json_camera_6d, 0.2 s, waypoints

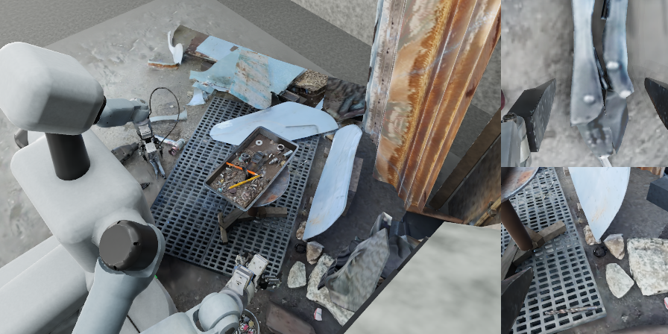R 51 283 1164, 42 -21 88, 84 45 -30, 101. L -461 -37 1853, 7 69 73, -91 34 -24, 68. Camera 1466, 2 -60 -80
{"right": {"position": [0.051, 0.283, 1.164], "rotation": [0.335, -0.865, -0.373, 0.841, 0.453, -0.296], "gripper": 0.101}, "left": {"position": [-0.461, -0.037, 1.853], "rotation": [0.417, 0.642, -0.644, -0.907, 0.345, -0.244], "gripper": 0.068}}

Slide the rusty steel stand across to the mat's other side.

{"right": {"position": [0.051, 0.283, 1.164], "rotation": [0.335, -0.865, -0.373, 0.841, 0.453, -0.296], "gripper": 0.101}, "left": {"position": [-0.463, -0.036, 1.852], "rotation": [0.411, 0.642, -0.647, -0.910, 0.338, -0.242], "gripper": 0.068}}
